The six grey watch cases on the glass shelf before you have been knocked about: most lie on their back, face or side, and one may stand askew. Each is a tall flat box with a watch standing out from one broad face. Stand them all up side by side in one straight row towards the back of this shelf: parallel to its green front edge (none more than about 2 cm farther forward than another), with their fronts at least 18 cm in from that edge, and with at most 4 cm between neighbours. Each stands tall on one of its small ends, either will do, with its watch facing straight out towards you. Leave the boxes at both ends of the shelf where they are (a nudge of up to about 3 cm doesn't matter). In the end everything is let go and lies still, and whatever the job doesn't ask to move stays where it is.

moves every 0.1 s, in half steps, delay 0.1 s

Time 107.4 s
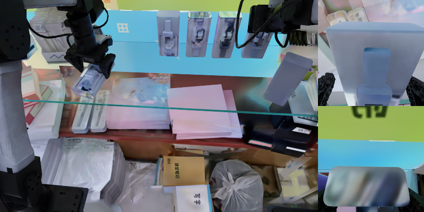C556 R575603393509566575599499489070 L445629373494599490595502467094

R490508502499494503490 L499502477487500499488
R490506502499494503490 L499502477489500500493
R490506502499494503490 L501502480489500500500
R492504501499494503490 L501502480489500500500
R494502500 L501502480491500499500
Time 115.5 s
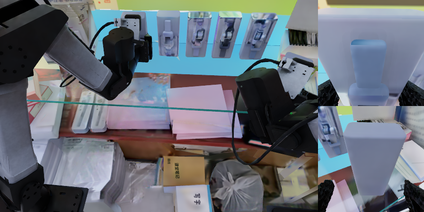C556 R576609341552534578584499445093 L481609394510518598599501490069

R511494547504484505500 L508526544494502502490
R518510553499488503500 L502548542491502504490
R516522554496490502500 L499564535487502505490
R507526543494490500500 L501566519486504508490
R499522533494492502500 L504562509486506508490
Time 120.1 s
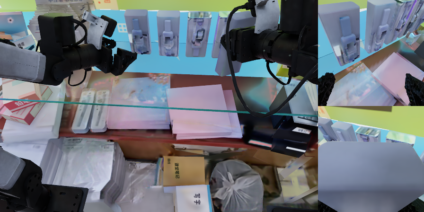C556 R543590363460547579591512539059 L474605372567542561571490430093

R419480482500434515490 L514444440493558488500
R423478480500434515490 L512448439493558488500
R423478476502434516490 L513450436492558486500
R424478473502434516490 L513456436490558487500
R427480470503436518490 L514464434487556484500
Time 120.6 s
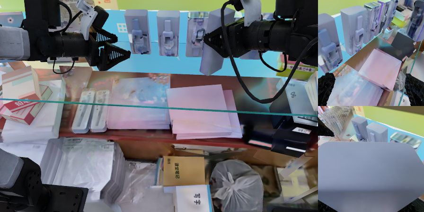C556 R530588363433544560572519566059 L474597367584540537546485413093

R429480469501436519490 L515472431482556483500
R433482465502436521490 L517474426482554482500
R435480464503436523490 L520470427483552479500
R438484461503436523490 L528470432484548476500
R438484461501436523490 L536470440485544474500
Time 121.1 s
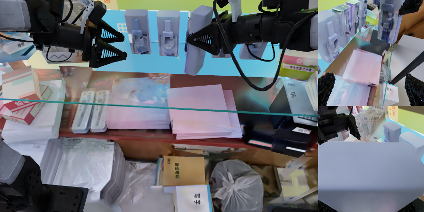C556 R518586361414536535545524586059 L477593361593537509517481403093

R447488461500444522490 L544478456486534478500
R456490462499454518490 L548482465489524483500
R467492462498462516490 L546484475488516488500
R470492465499468513490 L538482487491512489500
R475492465498472510490 L526480494491506489500
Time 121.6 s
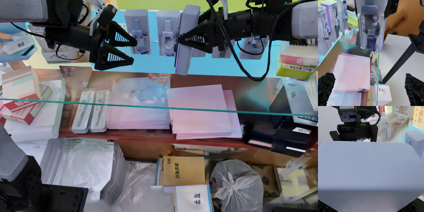C556 R512585361405528516523525594059 L483594357594532492500478402093

R476496469498476510490 L520482492489504489500
R475496471497476508490 L521480487489504489500
R476500473495478509490 L523484482490504491500
R475500476495478509490 L523486477488504492500
R478500472495478509490 L520490475486504493500
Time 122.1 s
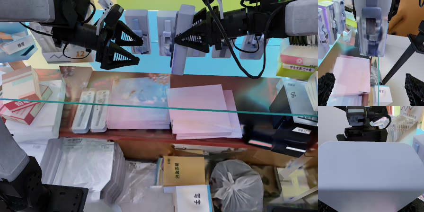C556 R509585360404526510517524596059 L486595358594532491498479402093

R479500474495480509490 L515492472484504493500
R483498475496482506490 L511490474486502493500
R485498474496484506490 L507490475486502493500
R487496475496484506490 L505488476486502493500
R489498474494486507490 L504484479489502494500
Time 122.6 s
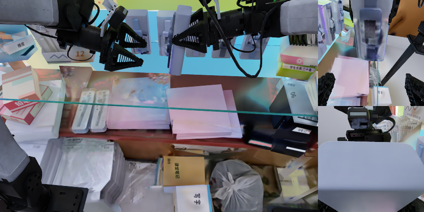C556 R507585360403525507513524596059 L489595357594531490497477403093

R487498475493486505490 L504484479489502494500
R489500474493486505490 L503484477489504494500
R491500478493488505490 L504482479491504493500
R494502485495492504490 L502482484493502494500
R499502492 L501486487494502496500
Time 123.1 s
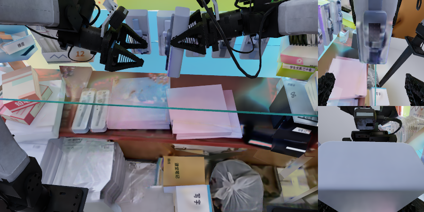C556 R506585358403523502508526596059 L489595356595529488496475403093

R500502496 L498490490
L498492494
L499496498
hold
hold
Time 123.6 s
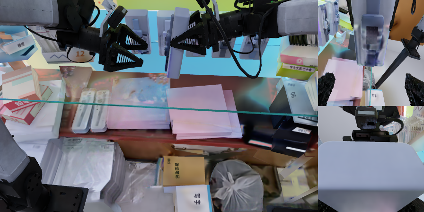C556 R506585357402522500506526596059 L489594354595528487495472404093

L500496504
L500496504
L500496504
L500496504506500500500
L500496504506500500500
L500496504
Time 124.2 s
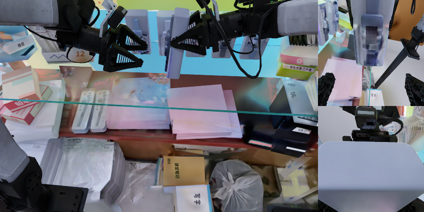C556 R506585357402522500506527596059 L489594354595528487495471404093

L500498504
L500500504
L500500504
L500500504
L509500507503498501500
L517502510503498503500
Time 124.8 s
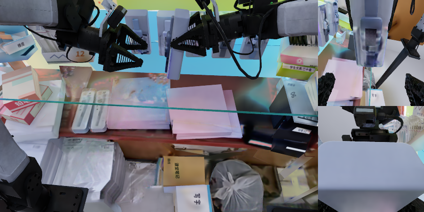C556 R506585356402522500506527596059 L489593354595528487495472404093

L539504510504498505500
L557510507503498507500
L564516504501496508500
L559520502499494507500
L546526502494490507500
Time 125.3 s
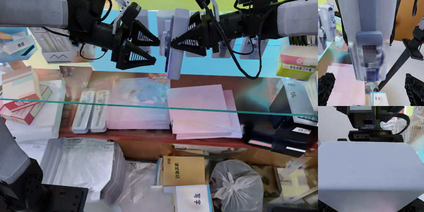C556 R506585357402522500506527596059 L497592354595528485492477403093

L526526506494490507500
L522528506494490507500
L520528502494492507500
L521532498494494507500
L520536496492494506500
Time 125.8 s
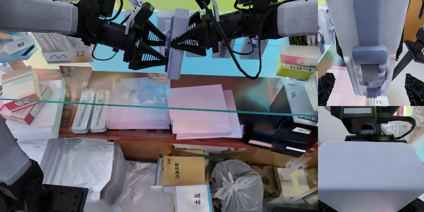C556 R506585357402522500506527596059 L505592354595529486492478403093

L516538498492494506500
L513538499492492508500
L513540499492494508500
L514542496490494508500
L509542496490494508500
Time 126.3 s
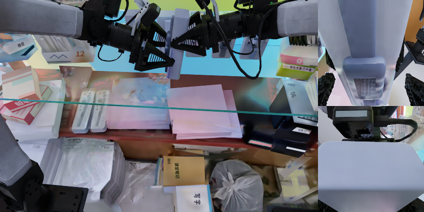C556 R506585357402522500506527596059 L508592353595528486492478403093

L506544498490494508479
L503542501490494508479
L501542502490494508489
L501542502490494508500
L501542502490494508500
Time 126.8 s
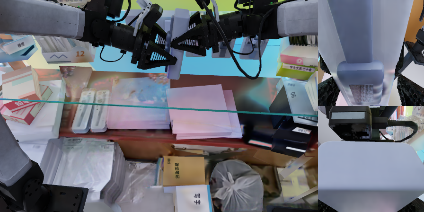C556 R506585357402522500506527596059 L509592352595529485492478403073

L501538502492494506500
L501532502493496505500
L501520502495498504500
L501506502
hold
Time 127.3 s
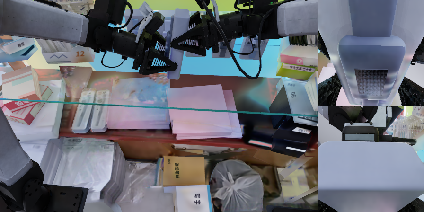C556 R506585357402522500506527596059 L509597352594531487495474404073

L500496500502500499468
L500496500502500499468
L500496500502500499482
L501498502502500499483
L501498502502500499483
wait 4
R499498498500498500526
